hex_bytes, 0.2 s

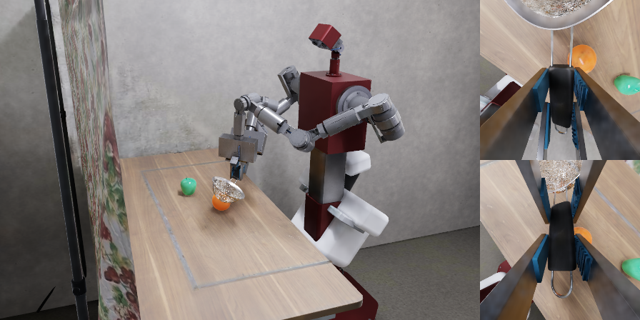R 2 671 1723, -23 83 -51, -95 -7 31, 30. L -14 679 1677, -5 99 12, -95 -8 30, 29. Camera 844, 0 34 94, 100 0 0

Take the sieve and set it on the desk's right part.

800800800800800800B0D8008008008008008006D1
